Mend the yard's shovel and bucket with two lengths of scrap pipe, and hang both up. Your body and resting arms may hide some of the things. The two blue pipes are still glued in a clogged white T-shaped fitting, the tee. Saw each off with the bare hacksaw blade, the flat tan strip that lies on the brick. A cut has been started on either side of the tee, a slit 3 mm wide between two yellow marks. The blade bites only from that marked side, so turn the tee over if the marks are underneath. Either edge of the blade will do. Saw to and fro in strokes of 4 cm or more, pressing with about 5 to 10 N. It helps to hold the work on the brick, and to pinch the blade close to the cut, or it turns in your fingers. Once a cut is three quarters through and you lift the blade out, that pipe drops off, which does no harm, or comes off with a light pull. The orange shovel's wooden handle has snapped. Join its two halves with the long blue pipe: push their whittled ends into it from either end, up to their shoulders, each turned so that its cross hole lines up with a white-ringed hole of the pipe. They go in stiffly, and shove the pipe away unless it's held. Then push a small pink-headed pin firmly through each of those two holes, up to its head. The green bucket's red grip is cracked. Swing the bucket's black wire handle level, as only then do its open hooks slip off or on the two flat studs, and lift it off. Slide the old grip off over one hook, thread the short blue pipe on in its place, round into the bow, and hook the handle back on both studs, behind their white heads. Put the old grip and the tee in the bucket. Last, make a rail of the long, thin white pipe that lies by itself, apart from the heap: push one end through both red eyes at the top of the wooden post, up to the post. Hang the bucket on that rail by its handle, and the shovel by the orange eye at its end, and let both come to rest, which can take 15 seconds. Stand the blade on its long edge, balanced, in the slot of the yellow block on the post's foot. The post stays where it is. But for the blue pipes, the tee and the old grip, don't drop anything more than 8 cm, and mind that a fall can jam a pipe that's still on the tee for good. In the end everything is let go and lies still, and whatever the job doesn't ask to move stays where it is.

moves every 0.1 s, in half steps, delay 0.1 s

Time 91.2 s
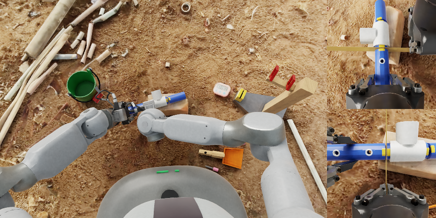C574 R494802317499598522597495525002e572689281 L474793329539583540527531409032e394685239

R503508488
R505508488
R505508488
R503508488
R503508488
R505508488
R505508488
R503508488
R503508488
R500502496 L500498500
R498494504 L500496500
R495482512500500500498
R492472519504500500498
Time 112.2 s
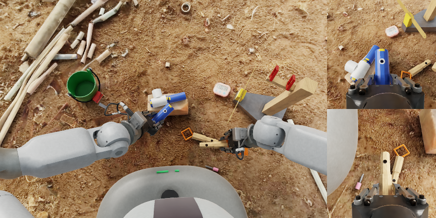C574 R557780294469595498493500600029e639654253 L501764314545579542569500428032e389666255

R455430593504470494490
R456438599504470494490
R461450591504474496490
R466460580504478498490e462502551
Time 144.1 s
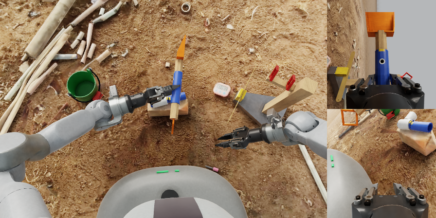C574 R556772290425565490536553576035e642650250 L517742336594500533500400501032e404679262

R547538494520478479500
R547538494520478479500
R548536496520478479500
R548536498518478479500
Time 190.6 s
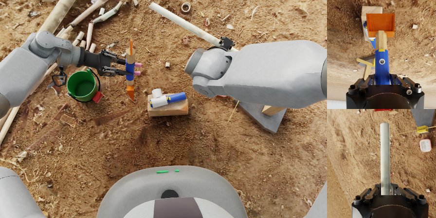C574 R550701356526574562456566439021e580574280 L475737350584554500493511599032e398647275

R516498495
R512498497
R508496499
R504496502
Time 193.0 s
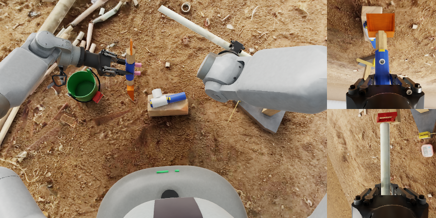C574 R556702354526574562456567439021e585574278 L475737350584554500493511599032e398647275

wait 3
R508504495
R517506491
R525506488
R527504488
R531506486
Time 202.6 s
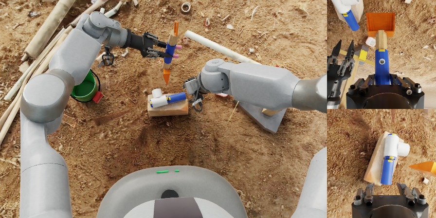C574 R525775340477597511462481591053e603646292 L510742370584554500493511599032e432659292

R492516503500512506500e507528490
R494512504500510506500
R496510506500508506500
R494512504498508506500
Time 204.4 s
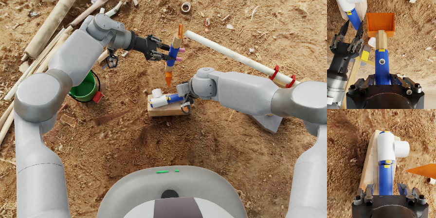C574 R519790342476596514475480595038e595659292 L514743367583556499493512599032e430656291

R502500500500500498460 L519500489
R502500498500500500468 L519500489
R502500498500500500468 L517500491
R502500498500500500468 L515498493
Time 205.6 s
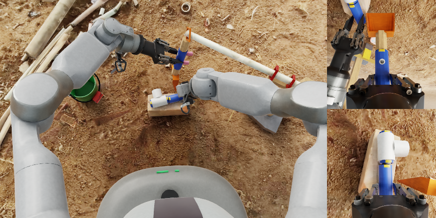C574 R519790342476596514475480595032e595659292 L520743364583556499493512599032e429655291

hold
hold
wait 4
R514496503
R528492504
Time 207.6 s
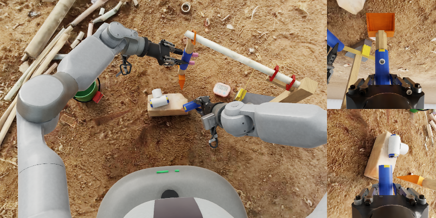C574 R533766328467584543463447576032e626645275 L527744364585552502494506600032e432658291

R525474460520492502490 L547500486505506492490
R523474458520494502490 L545506485504506494490
R527460460530492500490 L547504490506506494490
R524478454518494499490 L541502487504504494490
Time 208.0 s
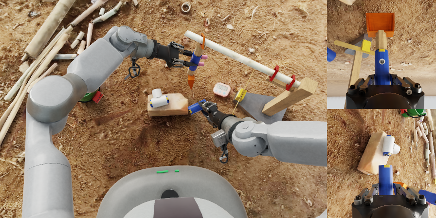C574 R538758322464573557459432561032e633644267 L537744362588548499500501600032e436661292

R510498473 L543504483502504496490
R500500496e507508487 L552506480502506496490
Re507508488 L568502471502508496490
L556504472502506496490e524520496
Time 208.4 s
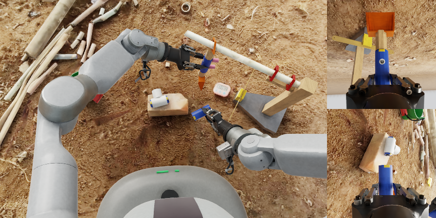C574 R540758318464573558458431560032e636644263 L550744357589545496505498600032e442663292

R498498502 L536504481e512518495
L533502483498502498490
L533500483
L529500486500504498490
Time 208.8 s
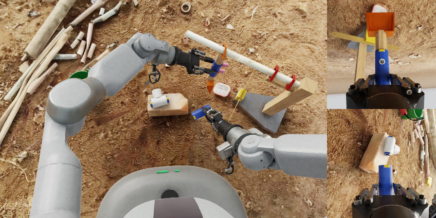C574 R540758318463572558458431559032e636644262 L555744355589545496506497600032e445665292

L523502486
L523502484
L521500484
L519502483498504498490
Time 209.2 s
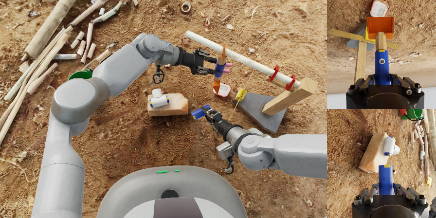C574 R540758318463572558458431559032e636645262 L558744355590544496506497600032e447665292

Re505506488 L517508481e513516493
Re505508488 L513512483
L509512485
L507512485
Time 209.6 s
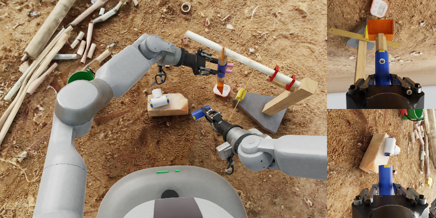C574 R540758318463572558458431559032e637645261 L559745355590543495507496600032e449667292

L507510485
L507510485
L507510485
L507510485
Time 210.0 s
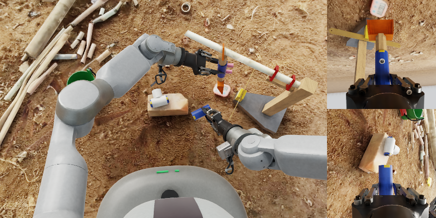C574 R540758318463572558458431559032e637645261 L559745355590543495507496600032e449667291

L505508482
L505508482
L507510483
L507510485
L505510484
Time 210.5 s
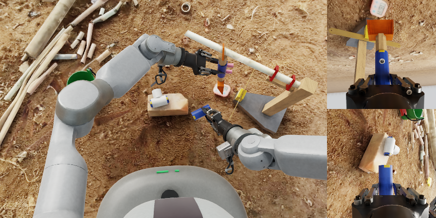C574 R540758318463572558458431559032e637645261 L559745355590543495507496600032e449667291

L505508484
L505508482
L505510482
L505510484
L505508484
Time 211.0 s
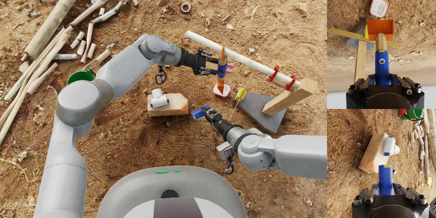C574 R540758318463572558458431559032e637645261 L559745355590543495507496600032e449667292

L505504490498502500490
L504498496500500500490
L504496496500500504490
L504496494499502508490
L503496488499504512490
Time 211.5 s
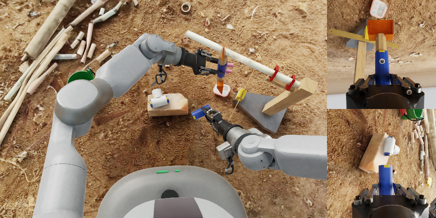C574 R540758318463572558458431559032e637645261 L559745355589546495507497600032e448665292

L503498482497506514490
L506498478497506514490
L508500477497508514490
L510504479497506508490
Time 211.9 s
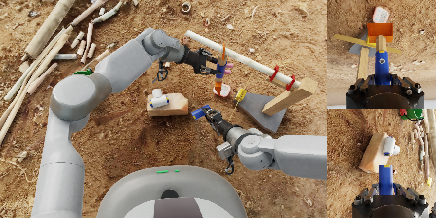C574 R540758318463572558458431559032e637645261 L558745354583555493509499600032e448661294

L511510483
L509510483e502516494
L507508485e500514494
L507506483
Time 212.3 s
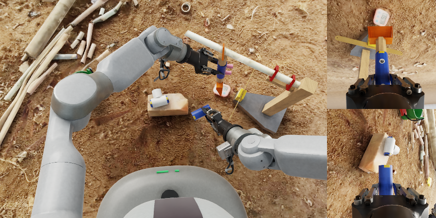C574 R540758318463572558458431559032e637645261 L558745354582556493510498600032e449661294

L505506482
L505506482
L505506482
L505506484
L505506484
L505506484
L505506484
L505506484
L505506484
L505506484
L505506486
L505506486
L505506486
L505506486
L505506486
L505504490
L502500496
L502496500500500500490
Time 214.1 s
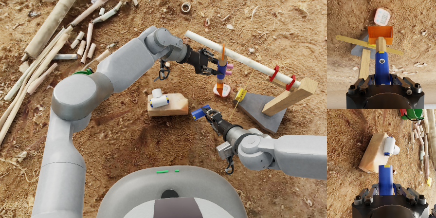C574 R540758318463572558458431559032e637645261 L559745353582556492510499599032e449661294

L502494506
L502494504
L502496504
L496496504502502504490
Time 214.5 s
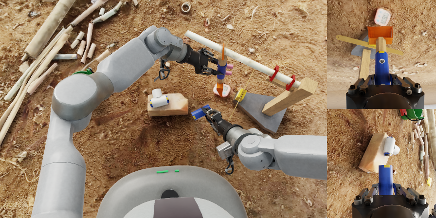C574 R540758318463572558458431559032e637645261 L559745353582556492510499599032e449661294

L490496503501502510490
L486496503503504512490
L488496503503506512490
L488498503501506512490
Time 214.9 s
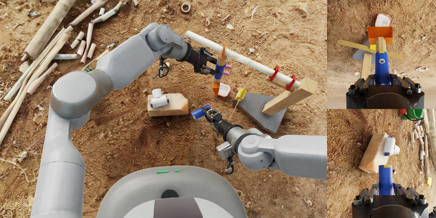C574 R540758318463572558458431559032e637645261 L556746353577563490513499599032e449659295

L488496505501504512490e502492502
L494496504502502506490e498498500
L502492504
L502496502
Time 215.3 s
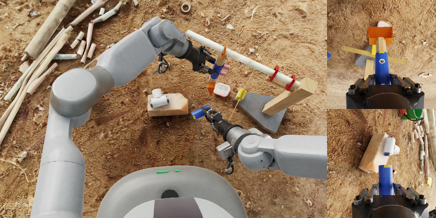C574 R540758318463572558458431559032e637645261 L554746354573567489515500599032e449657295

L502496502
L502496502
L502496502
L502496502
L502496502
L502496502
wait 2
L500496504
L500494506502498502490
L506496502
L514498495
L521502488
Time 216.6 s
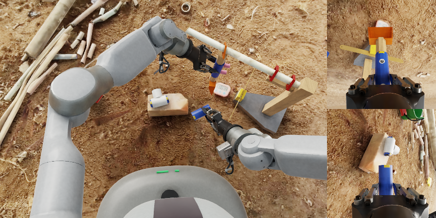C574 R540758318463572558458431559032e637645261 L555745355573568491513499599032e449656296

L523500484
L517500487
L515502489
L515502489
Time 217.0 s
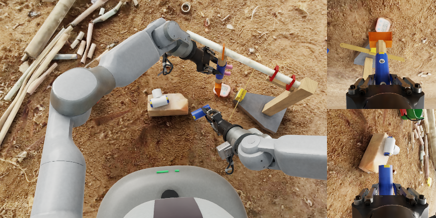C574 R540758318463572558458431559032e637645261 L558745353573568491513499599032e450657296

L517502487
L513508489e508518495
L511512489e511522493
L509510489
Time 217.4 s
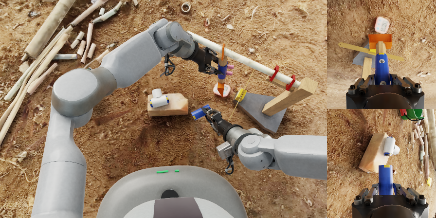C574 R540758318463572558458431559032e637645261 L559745353573567492513498599032e450658295

L505510488
L503510486
L503510486
L503510486
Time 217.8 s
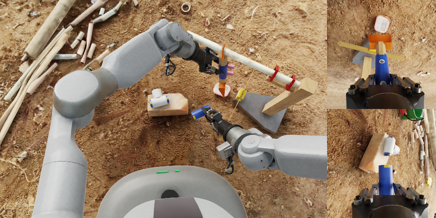C574 R540758318463572558458431559033e637645261 L560745353573567492513498599032e450659295

L503508486
L503508486
L503510486
L503510486
L503508486
L503508486
L503510486
L503510486
L495510492
L486510495498498502490
L480510500498494502490
L476510504498494502490
L473510508500494502490
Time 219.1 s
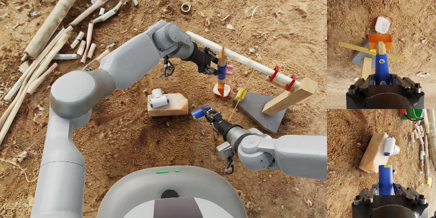C574 R540758318463572558458431559033e637645261 L558745353574567492511499599032e448659295

L471510514500492502490
L477510510500494502529
L486510505500496502529
L490510501500498502525
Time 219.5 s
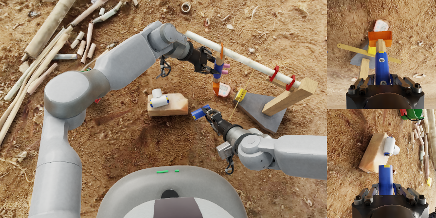C574 R540758318463572558458431559033e637645261 L555746355574567495508499600051e446659294

L492508501500500502509
L492508501
L490508503
L490508503
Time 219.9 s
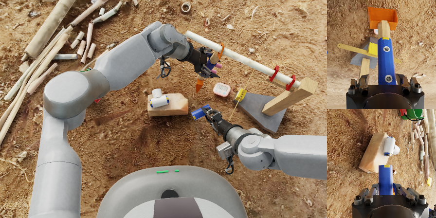C574 R540758318463572558458431559033e637645261 L555745354574567495508499600060e445659294

L490510503
L463516505
L435524507
L417534508496490504500
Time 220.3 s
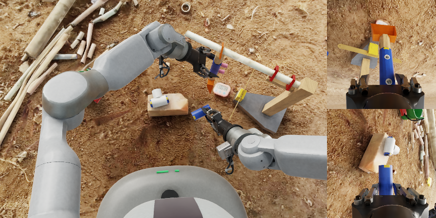C574 R540758318463572558458431559033e637645261 L550746355574567495508498600060e442659294

L424536502494484506500
L444532496491474507500
L458526493489468507500
L469524484488468505500e444522472
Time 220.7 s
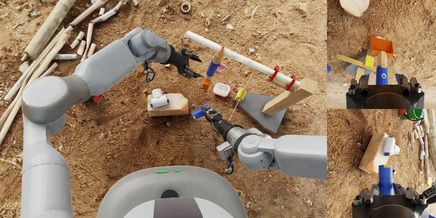C574 R540758318463572558458431559033e637645261 L538752356572569504490504599060e431661290

L469526484487466507500e448526470
L467528485487466507500
L469524484490466505500
L467528485489466507500
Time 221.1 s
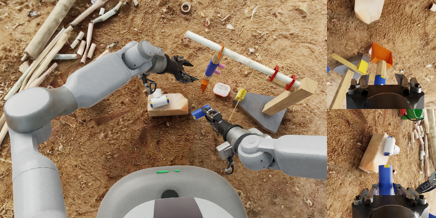C574 R540758318463572558458431559033e637645261 L532756355566573517465511593060e422665285

L467530481487466507500
L467526485489466507500
L463528485489466509500
L465528483487466507500
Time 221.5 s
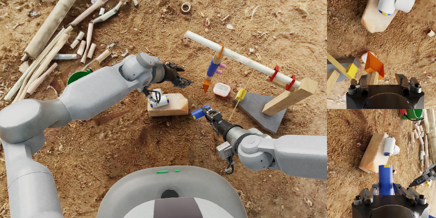C574 R540758318463572558458431559033e637645261 L525761353557578527442515580060e417669280

L467526483487466507500e489510487
L465528485487466509500e493504491
L465526487489468511500
L465528487487466509500
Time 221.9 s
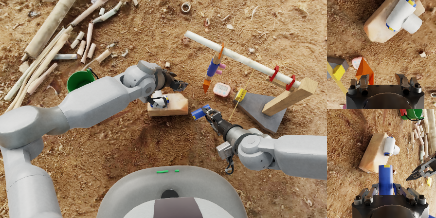C574 R540758318463572558458431559033e637645261 L519765351545583533423518561060e415673277

L465528485487466509500
L467524487487468511500e508502503
L469522486487468511500e511496511
L462520493487468513500
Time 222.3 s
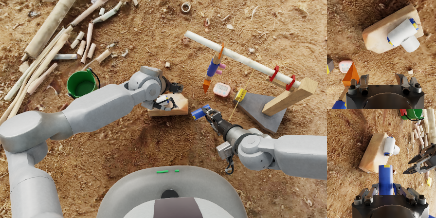C574 R540758318463572558458431559033e637645261 L513769348531589534409518537060e417676275

L465522489487468511500
L464522493487468511500
L463524491485468511500e521506508
L460522493485466511500e523504510
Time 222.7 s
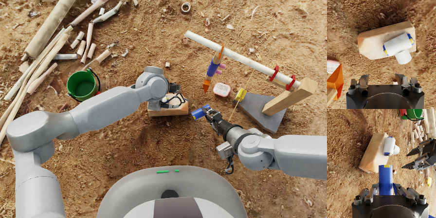C574 R540758318463572558458431559033e637645261 L508773346518594530402514513060e421678276

L458520495487466513500
L474514498491480509500
L478514496491484507500
L470516496491480507500
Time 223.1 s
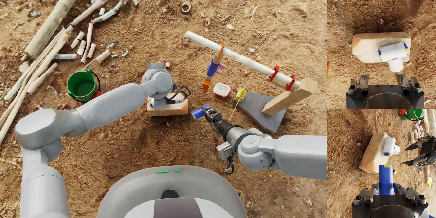C574 R540758318463572558458431559033e637645261 L503775345507596525401509494060e425679277

L470514496491480507500
L478512496494488506500
L482510499496490506500
L478512496493486508500
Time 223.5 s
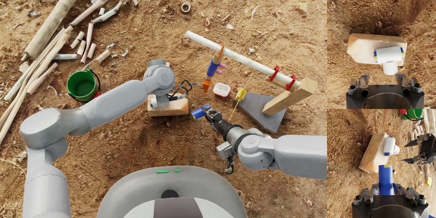C574 R540758318463572558458431559033e637645261 L500776344502598522402505483060e428680278

L478514494491484507500
L476514496494484506500
L478512496496488506500e503490510
L484508497496496504500e501488510
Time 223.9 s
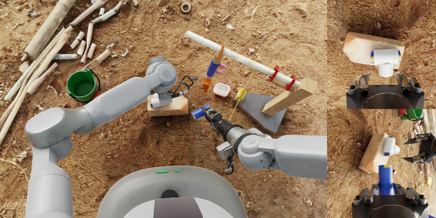C574 R540758318463572558458431559033e637645261 L498778343497599517404502473060e430681279

L488504503
L490504503
L490504501
L490504501
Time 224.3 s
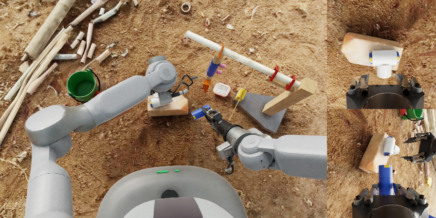C574 R540758318463572558458431559033e637645261 L497778343496599516404501473060e430679280

L492504501
L492504501
L492504501
L492504501
L492504501
L494504500
L494502500
L496502500
L496502500
hold
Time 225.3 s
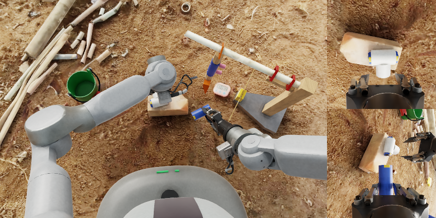C574 R540758318463572558458431559033e637645261 L497778343496599516404500473060e430680279

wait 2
L494524502
L492540501
L490536497
L496528500
L500526504
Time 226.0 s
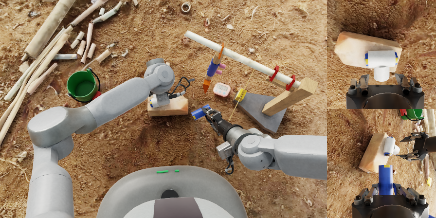C574 R540758318463572558458431559033e637645261 L496784344496599516404501473060e432681279

L498528500500498502500
L496518498
L500512500
L500514502e504496504
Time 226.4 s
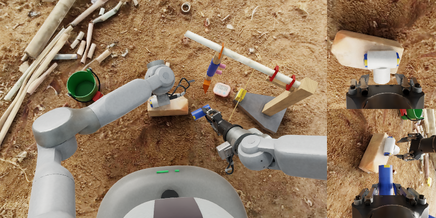C574 R540758318463572558458431559033e637645261 L495788344495599516404500473060e433682279

L500518500
L498514504
L500512504
L498510502
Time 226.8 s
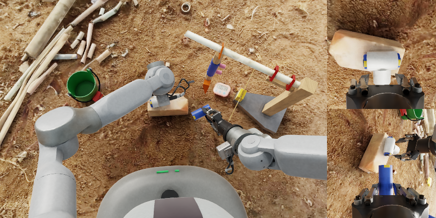C574 R540758318463572558458431559033e637645261 L495791345495599516404500472060e435682279

L500506500500500500460
L500504498500500500460
L502502498500500500460
L502502498500500500461
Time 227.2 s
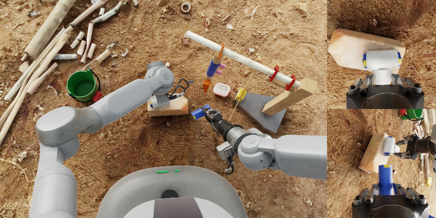C574 R540758318463572558458431559033e637645261 L495791345495598517404500472040e435682279

L502502498500500500461
L502502496500500500461
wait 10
L500456498
L498410498500504500490
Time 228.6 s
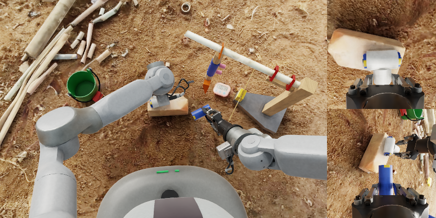C574 R540758318463572558458431559033e637645261 L494790343494599515404499472040e432681279

L483402517508518501490
L468422522512530503490
L443460514510532505490
L438476517510532505490
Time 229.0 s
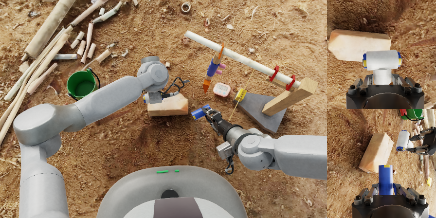C574 R540758318463572558458431559033e637645261 L487775346496597522401498489040e422675279

L453486514508522505490
L453490512506520502490
L447492514508524503490
L430494519508520505490
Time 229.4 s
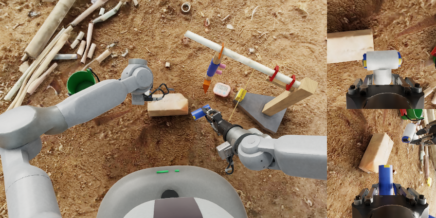C574 R540758318463572558458431559033e637645261 L475774349497596528400495506040e412669276

L437496515506522504490e458454495
L436492517506524504490e460448497
L424492520506524506490
L427494516504522504490
